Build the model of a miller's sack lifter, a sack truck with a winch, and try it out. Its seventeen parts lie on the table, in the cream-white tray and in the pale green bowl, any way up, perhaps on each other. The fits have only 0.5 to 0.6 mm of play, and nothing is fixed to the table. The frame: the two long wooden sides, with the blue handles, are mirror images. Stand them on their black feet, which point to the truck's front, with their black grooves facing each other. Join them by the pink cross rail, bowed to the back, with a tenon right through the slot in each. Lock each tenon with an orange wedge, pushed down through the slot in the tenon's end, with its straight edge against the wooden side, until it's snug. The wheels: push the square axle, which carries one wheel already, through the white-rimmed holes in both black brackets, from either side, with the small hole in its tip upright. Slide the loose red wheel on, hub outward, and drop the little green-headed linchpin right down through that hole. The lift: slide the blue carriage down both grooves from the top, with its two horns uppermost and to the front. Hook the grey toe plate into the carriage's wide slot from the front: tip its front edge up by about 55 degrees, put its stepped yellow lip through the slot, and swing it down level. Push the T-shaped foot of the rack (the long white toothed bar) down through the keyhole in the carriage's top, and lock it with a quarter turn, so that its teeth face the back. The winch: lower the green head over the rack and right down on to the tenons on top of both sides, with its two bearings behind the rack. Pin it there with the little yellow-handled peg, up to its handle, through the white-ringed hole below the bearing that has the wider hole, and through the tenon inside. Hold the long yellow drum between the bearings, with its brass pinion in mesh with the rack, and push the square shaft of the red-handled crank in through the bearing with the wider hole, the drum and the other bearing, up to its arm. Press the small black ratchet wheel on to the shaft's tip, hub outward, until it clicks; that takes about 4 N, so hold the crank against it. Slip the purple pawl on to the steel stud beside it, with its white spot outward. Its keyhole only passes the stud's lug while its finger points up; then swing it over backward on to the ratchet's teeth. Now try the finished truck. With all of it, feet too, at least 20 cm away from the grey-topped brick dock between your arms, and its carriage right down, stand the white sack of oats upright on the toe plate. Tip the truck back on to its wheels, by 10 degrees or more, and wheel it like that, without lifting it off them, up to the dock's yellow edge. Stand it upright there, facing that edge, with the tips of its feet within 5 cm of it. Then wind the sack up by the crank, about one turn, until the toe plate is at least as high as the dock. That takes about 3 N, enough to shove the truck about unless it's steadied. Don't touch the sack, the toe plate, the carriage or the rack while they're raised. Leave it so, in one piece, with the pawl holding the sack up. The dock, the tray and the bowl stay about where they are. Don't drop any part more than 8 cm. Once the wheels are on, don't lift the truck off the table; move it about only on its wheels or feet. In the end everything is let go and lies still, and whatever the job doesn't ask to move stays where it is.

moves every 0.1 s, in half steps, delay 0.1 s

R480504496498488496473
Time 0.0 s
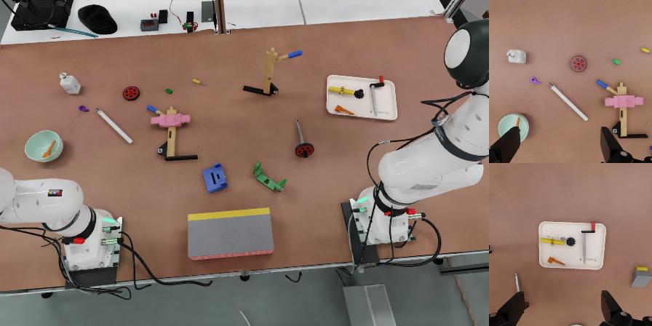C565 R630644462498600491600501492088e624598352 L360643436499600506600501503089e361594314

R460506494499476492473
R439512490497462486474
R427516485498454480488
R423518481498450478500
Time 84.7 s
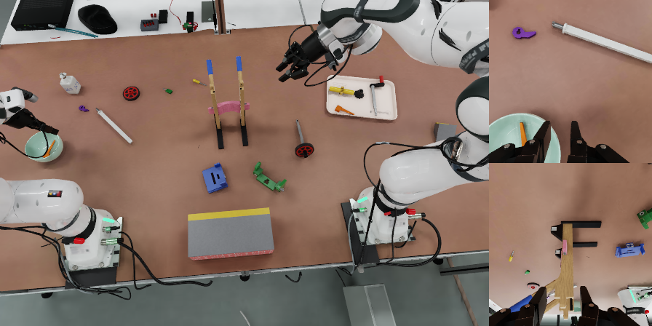C565 R529692422433573490514500401042e616594327 L313731389519597518591489461026e349595298

R498504502 L374586473462472521500
L411594482468478517500
L445596487475484514500
L468572493483490509500
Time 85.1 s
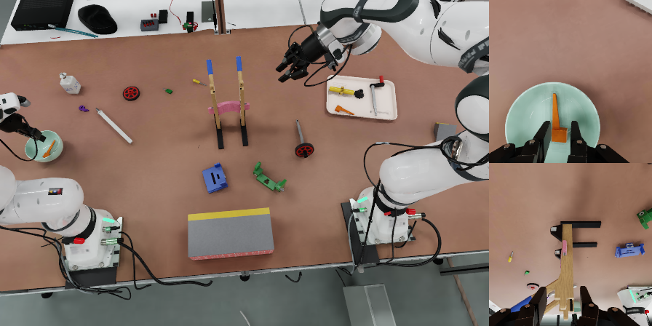C565 R529692422433573490514499401042e616594328 L298740386509599507596493472026e347595314

L484546499490492503500
L493524505494492499500
L495510508496492498500
L497506506496492498500
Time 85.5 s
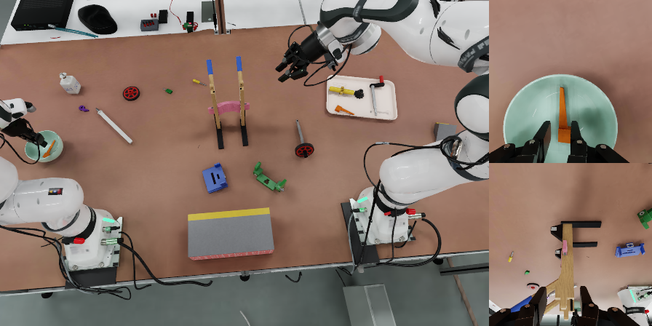C565 R529692423433573490514499401042e616594328 L295747385506600502596495473026e347597323

L500508504496492498500
L500510502496494498500
L500510500496496498500
L500508500
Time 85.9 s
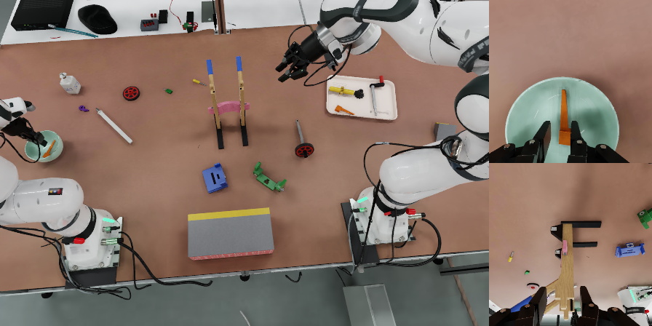C565 R529692423433573490514499401042e616594328 L295747386507600502597494475026e347597324

L498504498
hold
hold
L500496498
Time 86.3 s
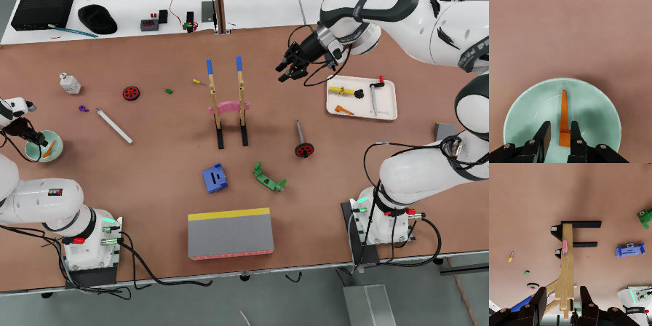C565 R529692423433573490514499401042e616594328 L295748386507600501597494476026e347598326

L502496498
L504496500
L504496500
L504496500
L504496500
L502496500
L502496500
L502496500
L502496500
L502496500
L502496498
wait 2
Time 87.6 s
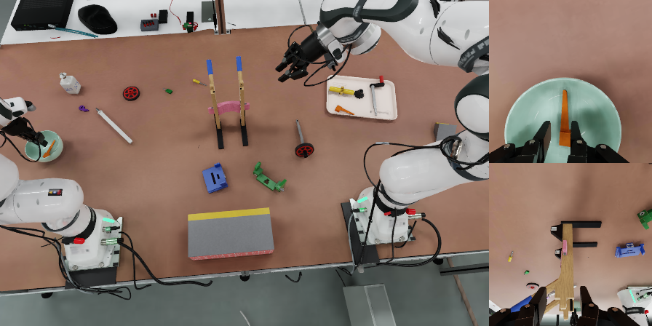C565 R529692423433573490514499401042e616594328 L295748386507600501597493476026e347598326

hold
L500502496
L500502496
L500502496
L500514496496500496500
L500526496495502490500
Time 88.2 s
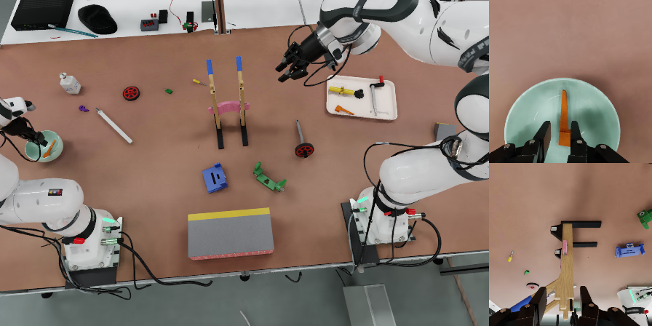C565 R529692423433573490514499401042e616594328 L295748386507600501597493476026e347598325

L498536498493502485500
L490546501491504485500
L482542504491502491500
L479544508491502493500
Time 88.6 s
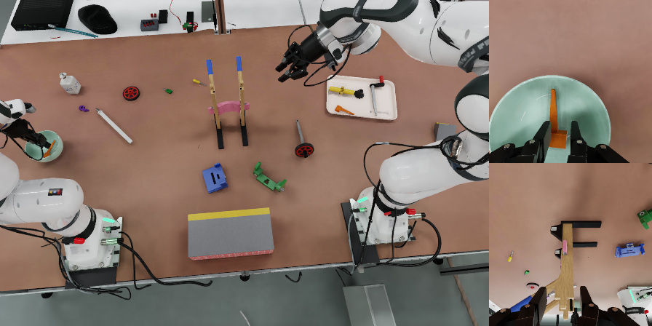C565 R529692423433573490514499401042e616594328 L298750384515599500596485476026e346598327

L483544511492502495500
L485544511494502495500
L485538509494502497500
L487536509
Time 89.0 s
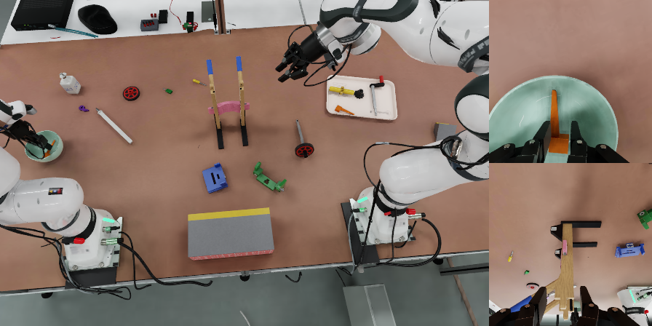C565 R529692423433573490514499401042e616594328 L297753384518598498595482476026e345600333

L487536509
L489538509
L489536509
L487532509
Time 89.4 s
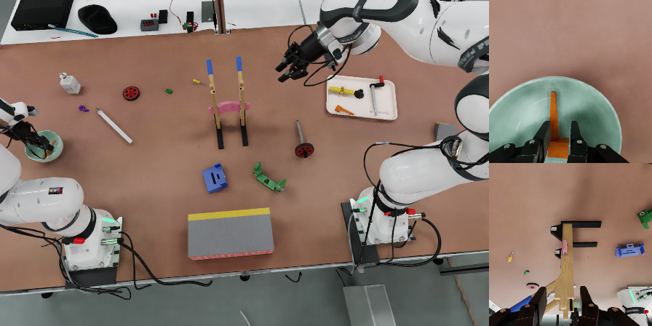C565 R529692423433573490514499401042e616594328 L298755384519598497595481476026e345602335

L485528509
L483524509
L483524509
L485522507
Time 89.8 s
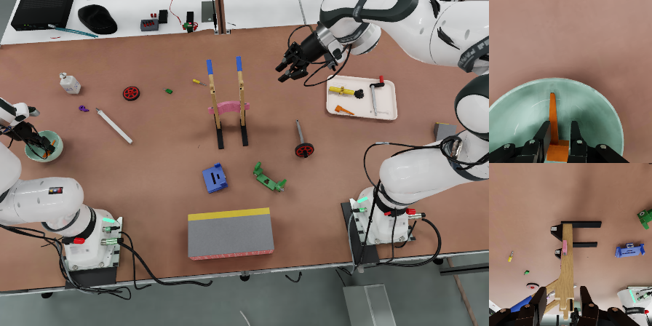C565 R529692423433573490514499401042e616594328 L298757384519598497595481476026e345602337

L490518505
L494512503
L498504502
hold
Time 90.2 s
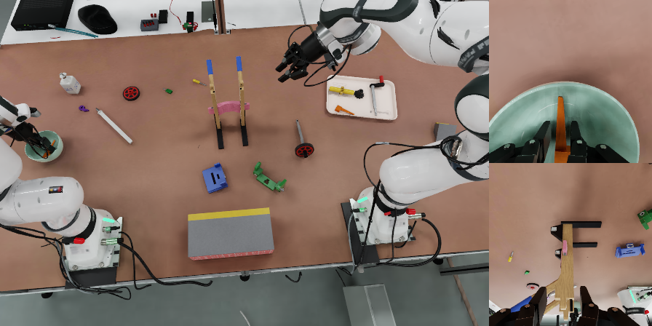C565 R529692423433573490514499401042e616594328 L296759385518598496595481476026e344604340

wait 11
L502498496
L502498496
L502498496
L502498496500500500474
L502498498500500500474
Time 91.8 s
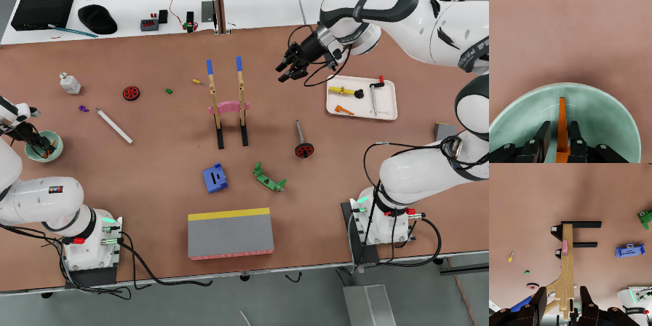C565 R529692423433573490514499401042e616594328 L295759385518598496595481476025e344604341

L504498496500500500476
L502498500500500500489
L502498500500500500489
L502498500500500500489
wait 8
L502486500
L500476500
L500452500
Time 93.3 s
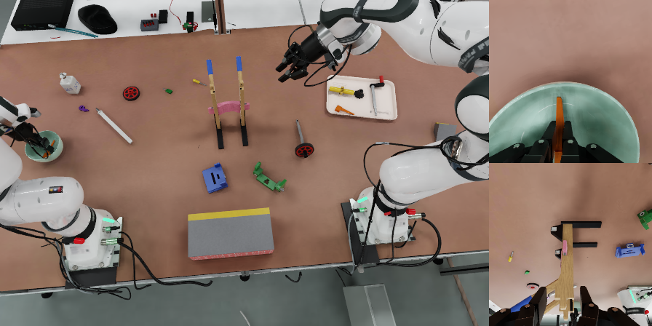C565 R529692423433573490514500401042e616594328 L296759385518598496595481476011e344604340

L498434500
L498416498
L498408498
L498412496
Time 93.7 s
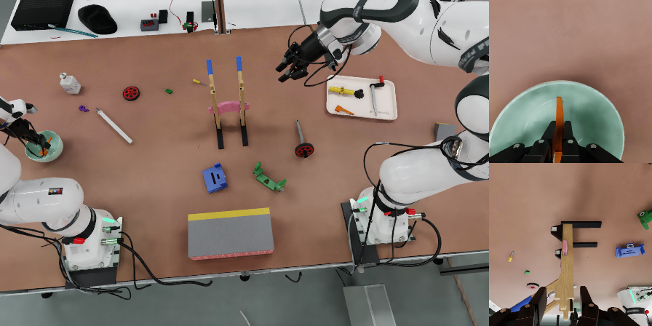C565 R529692423433573490514500401042e616594328 L296752386518598496595481475011e345601334

L496420496
L496446496
L495466493
L491484493
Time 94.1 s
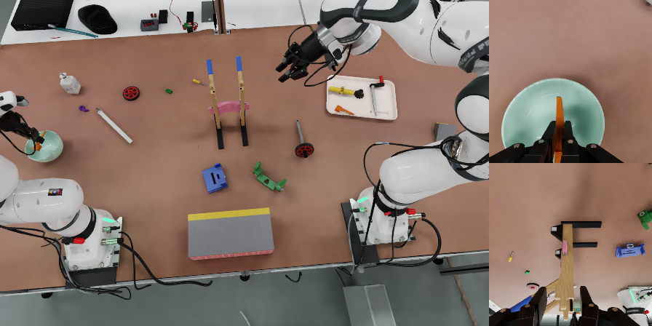C565 R529692423433573490514500401042e616594328 L297742386519598498595481475011e346597324

L489492493
L486492495
L486492497
L486492499
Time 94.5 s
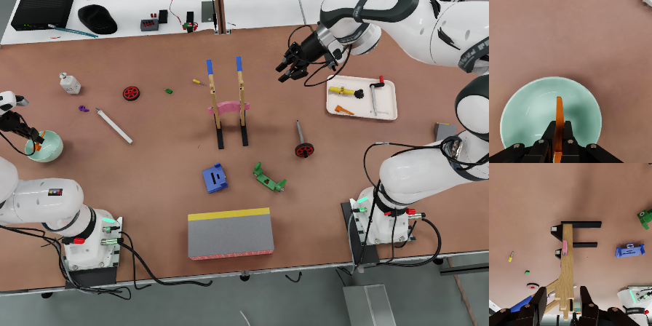C565 R529692423433573490514500401042e616594328 L297741385519598497595481475011e346597322

L490492501
L492492503
L494494503
L498496504
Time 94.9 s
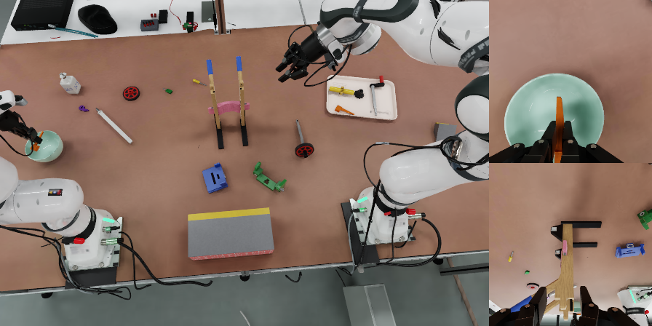C565 R529692423433573490514500401042e616594328 L296741385518598496595481476011e346597322

hold
hold
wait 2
R492494481508496501500 L532494497498496498490
R485490463516490499500 L565486494494492495490
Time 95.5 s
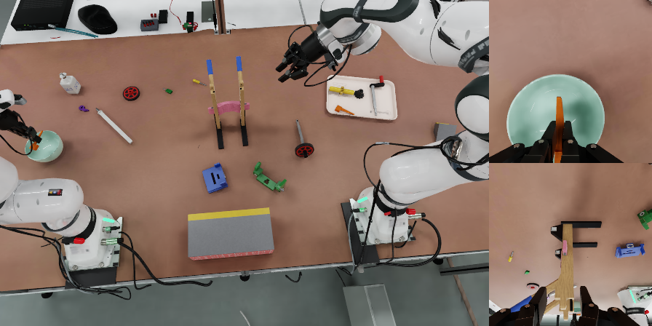C565 R529692422433573490514500401042e616594327 L296740385518598496595481476011e346597322

R477480438528482499500 L605478489491488493490
R475474417538476497500 L636470488491484491490
R476468406544474498500 L652466486491482491490
R481464398547474496500 L656464482491482491490
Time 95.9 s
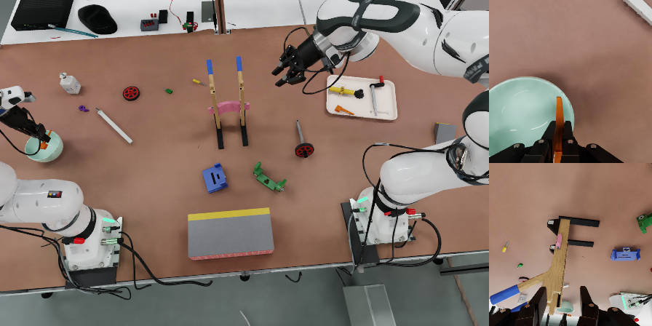C565 R525690415434575492524511403042e618594320 L309737384521597490596477484011e348596316

R485464398549472496500 L656464480491480491490
R487464400549472496500 L653466478491480493490
R486466404548472498500 L651468477491480493490
R484468406548472498500 L648468479491480493490
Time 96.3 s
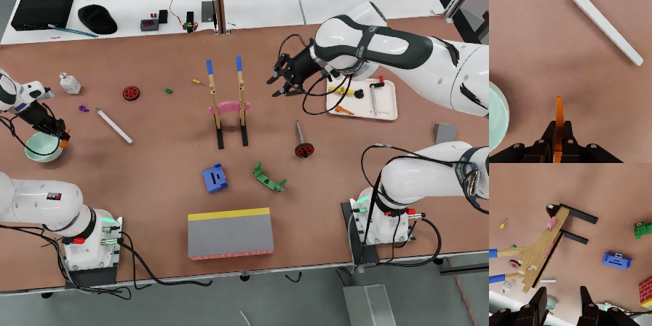C565 R520684399436576499538531413042e623597303 L332732383527595485596473496011e350594305

R482470406548472498500 L650468481491480491490
R480472406548472498500 L654468484491478489490
R478472406549472496500 L660468486491478487490
R478474408549472496500 L660468486491476485490
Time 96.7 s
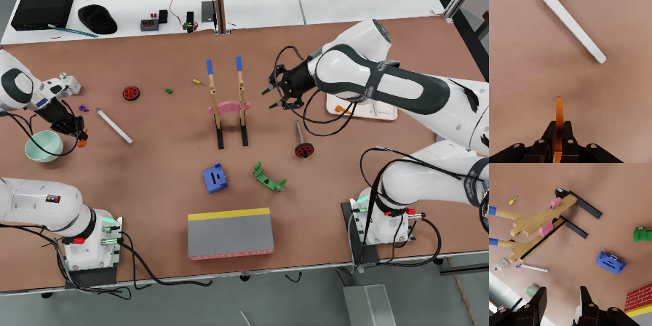C565 R516679385436576507550548428042e631603289 L352727380529594481596471507011e351594297

R472476409548472498500 L660468486489476485490
R468480411548472498500 L658468484489476485490
R459492416548470498500 L658468484489476487490
R449502423549470496500 L658468484489476487490e516502481
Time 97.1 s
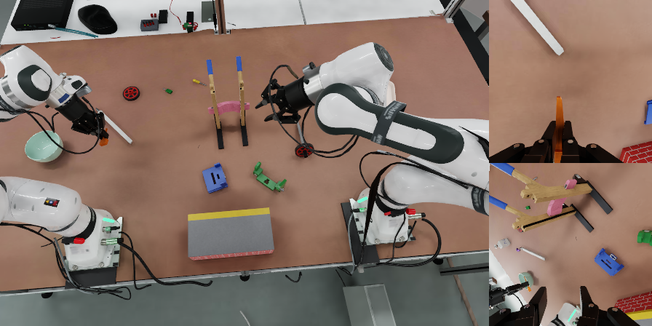C565 R511675371435574514559562449042e638610280 L375722378536591478593468519011e352595293

R444522449545472496500 L656466484487476487490e517500485
R440538473541474496500 L654468484487476487490
R442550495526482496500 L652468487487476487490
R441560509512488495500 L654466490487476487490
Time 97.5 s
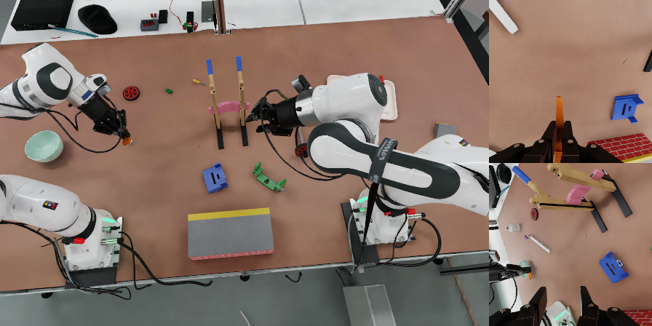C565 R505676362433570523565571472042e640612278 L397717375541588475589467530011e354595291

R451550510502492496500 L655464494487474487490
R455534508498494498500 L657464496487474487490
R462516503496494498500 L657466500487474487490
R466508499e466482521 L656470502487474487490
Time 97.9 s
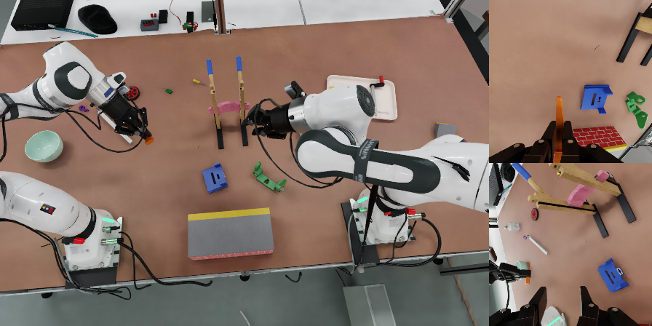C565 R502682363433570525566571477042e635608283 L419711372548584473584465542011e355595291

R472502498 L656474504487474489490
R474502500 L656480506485476489490
R478506498 L658484508483476488490
R482508498 L660486510483476488490
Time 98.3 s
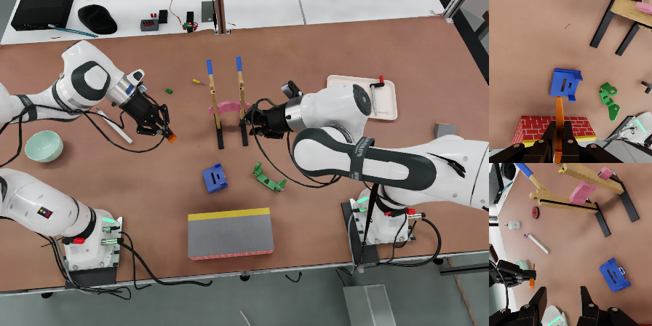C565 R499682363433570524566571478042e633606284 L440705369555580474577464553011e356594293

R490506499 L662488510483474488490
R496504500 L664488509481474488490
L662488508481474490490
R502500496 L658490508481476490490
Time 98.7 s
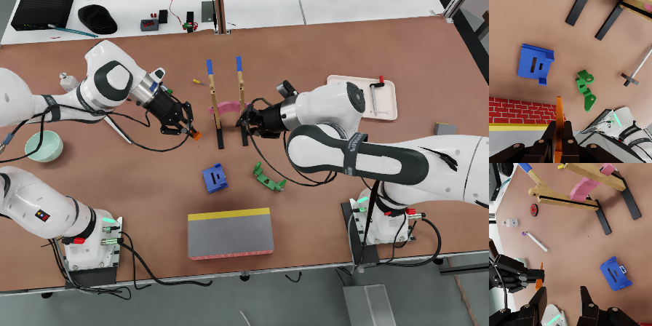C565 R497683364433571523567570477042e630605286 L461700367561575474570465563011e360594298

R504498496 L644494511483478490490
R504498496 L627498511485480491490
R504498498 L589506516489484493490
R504496498 L557512517493488493490
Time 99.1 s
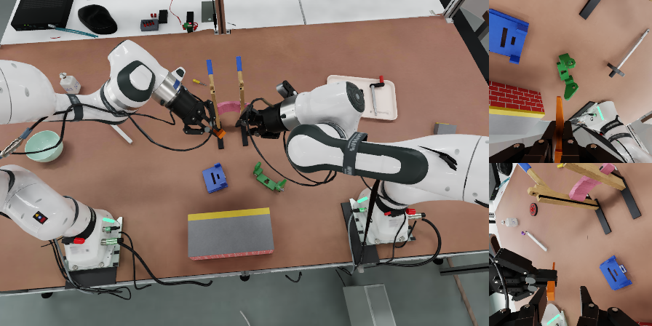C565 R497683364433571522567570477042e630605286 L479696366565572474564468570011e366594304

R504496498 L535516517494490495490
R504496498 L525518516494490495490
R504496498 L523516514496490496490
R504496498 L521516514496492496490
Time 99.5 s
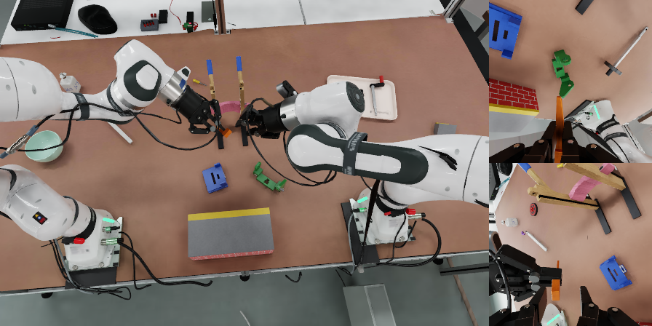C565 R497683364433571522567570477042e630605286 L483695367565571474562469572011e368594306

R504496498 L519516512496494496490
R504496498 L513512507
R504496498 L509508507
R504498498 L503502506
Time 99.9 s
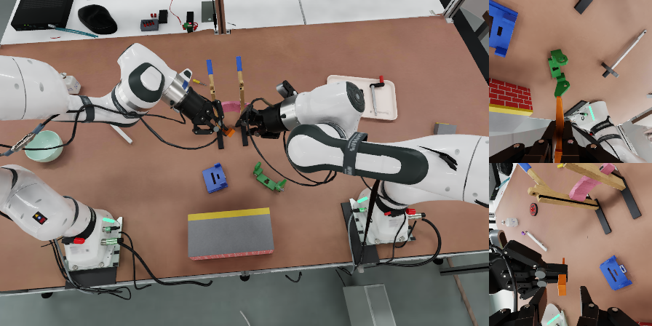C565 R497683364433571522567570477042e630605286 L485697368567570475559470574011e369594308

R504500498 L498498504
R504502498 L496496502
R504504500 L494496499
R504504500 L496496498
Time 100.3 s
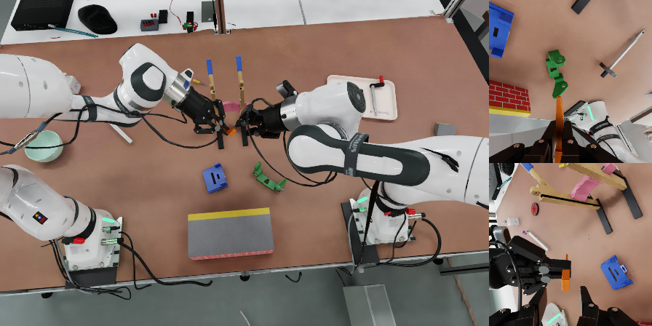C565 R497682363433571522567571478042e631605285 L486698369568569475559469574011e370594309

R504504500 L496496496
L496496496
L496496496
L496496496
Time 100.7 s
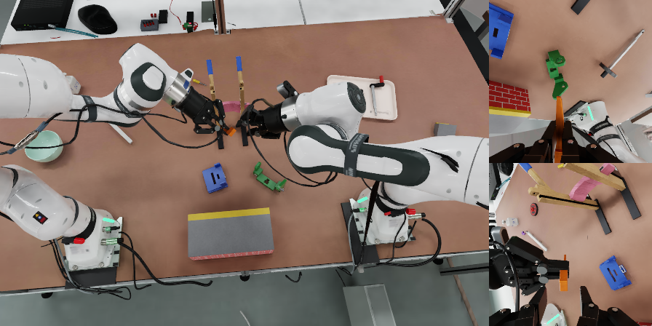C565 R498683363433571522567570478042e631605285 L486698369568569475559468574011e370594309

L496496496
L496496496
L496496496
L496496496
L496498496
L496500496
L494502497
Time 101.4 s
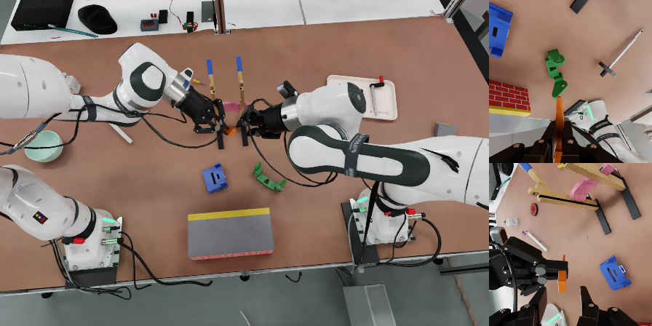C565 R498683363433571522567570478042e631605285 L486697368568569475559468574011e370594309

L494504497
L496502498
hold
hold
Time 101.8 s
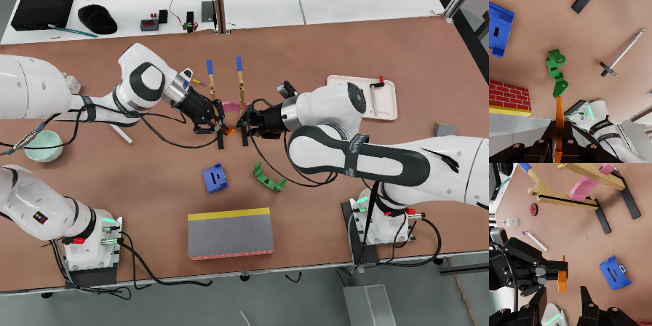C565 R498683363433571522567570478042e631605285 L485697368568569475560468574011e370594309

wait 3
R490508505
R479516510502500502500
R469526515
R462532519
R460534519
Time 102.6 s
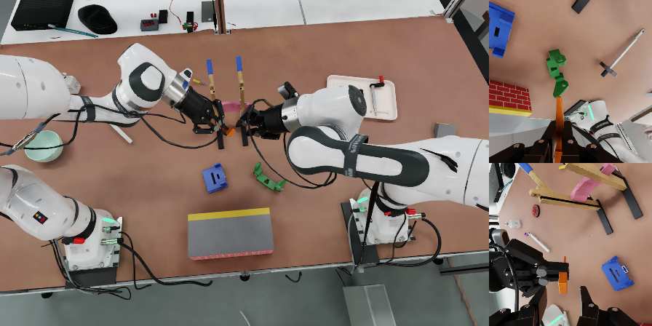C565 R497683363432570524566572477042e630605286 L485697368568569475560468574011e370594308

R456532520
R454528520498498500500
R456526520
R460522519
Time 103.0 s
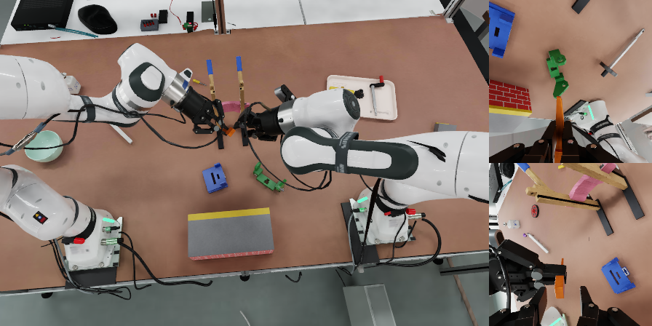C565 R495686364432570524566572477042e627602290 L485697368568569475560468574011e370594308

R460522519
R462522519
R462524519
R464522519
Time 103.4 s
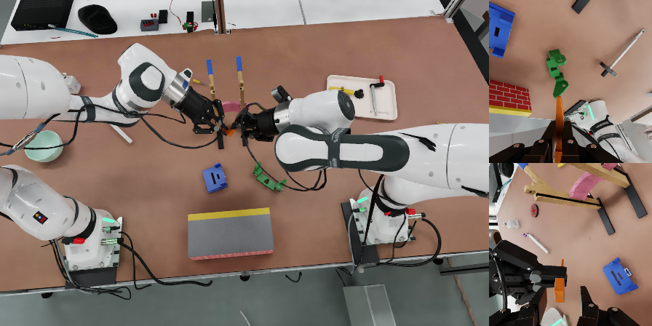C565 R493688365432569524565572477042e624600294 L485697368568569475559468574011e370594308

R468518517
R470514517
R474512516
R477510514
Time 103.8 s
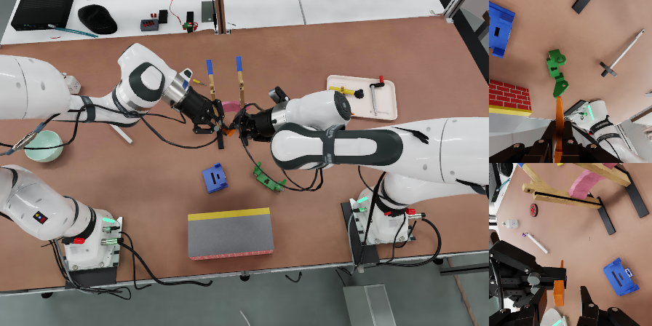C565 R492690365432570524566572477042e622599297 L485697368568569475559469574011e370594308

R477510514
R479512512
R485516509
R491518505
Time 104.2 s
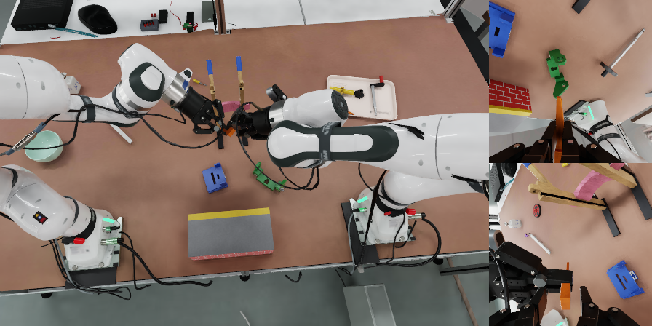C565 R490689367432569524565572478042e620599299 L485697368568569475559469574011e370594308

R498514500
R500508496
R503500494
R504496496
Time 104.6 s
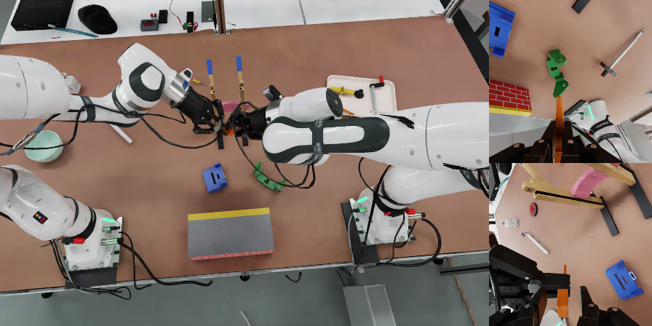C565 R488691367432570523566571477042e617598303 L485697368568569475559469574011e370594308

R504494496
R504494498
R504494498
R504494498
R504494498
R504494498
R504494498
R504496498
R504498496
R504500496
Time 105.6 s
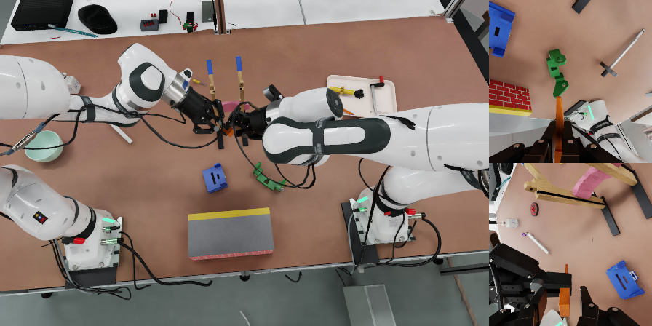C565 R488691367432570523566572478042e618598302 L485697368568569475559469574011e370594308

R506504497
R506504499
R506506499
R504504498
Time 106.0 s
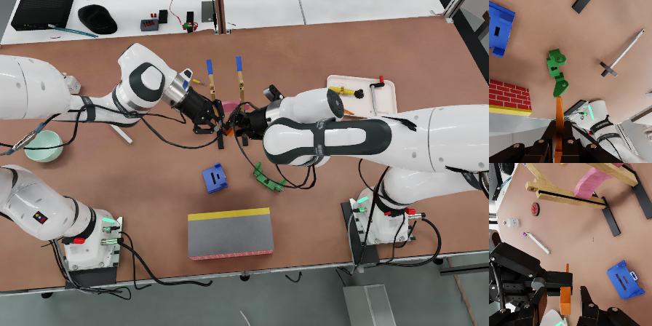C565 R488690367432570523566572478042e618598302 L485697368568569475559469574011e370594308

hold
R500500498500500500460
R500500498500500500460
R500500500500500500460
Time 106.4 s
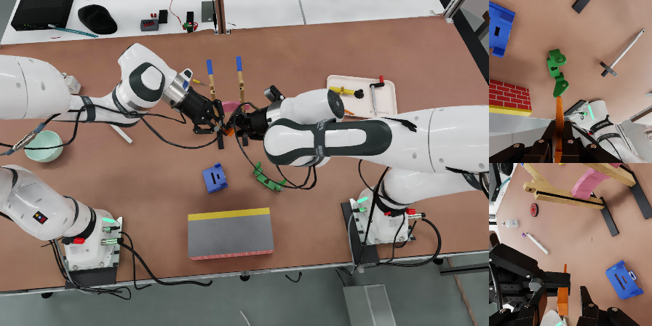C565 R489691367432570524566572478035e618598301 L485697368568569475559469574011e370594308

R500500500500500500472
R500500500500500500487
R500500500500500500487
R500500500500500500487
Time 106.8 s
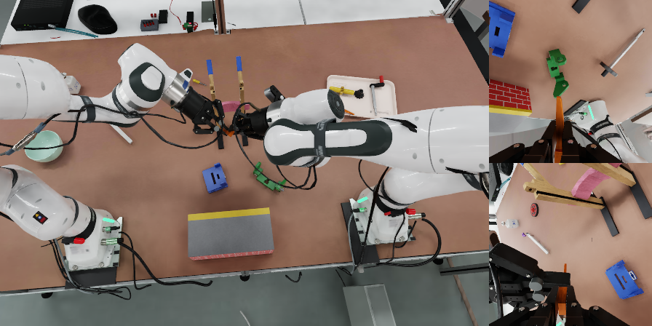C565 R489691367432570524566572478012e618598301 L485697368568569475559469574011e370594308

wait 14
L500500502500500500514
L500500502500500500509
L500502502500500500509
hold
